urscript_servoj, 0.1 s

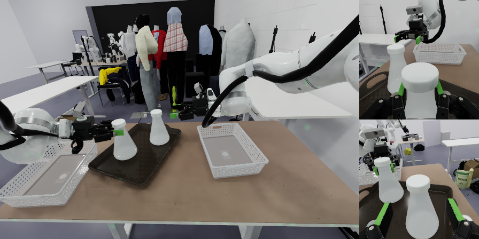R joints -10 39 37 -94 82 127 -127, 655 32 171, 6 99 -11, 100 -6 -1, 89. L joints -26 13 37 -134 -95 92 146, 542 239 148, 26 -96 -12, -97 -26 1, 49. Camera -15 -41 496, 88 5 -48, 3 -100 -5
servoj([-0.1723, 0.6819, 0.6464, -1.6436, 1.4266, 2.2090, -2.2143]) # right
rq_move(1) # right
servoj([-0.4495, 0.2182, 0.6390, -2.3310, -1.6638, 1.6004, 2.5410]) # left
rq_move(114) # left

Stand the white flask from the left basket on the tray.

rq_move(0) # right
servoj([-0.4392, 0.2469, 0.6342, -2.3170, -1.6809, 1.5687, 2.5596]) # left
rq_move(227) # left
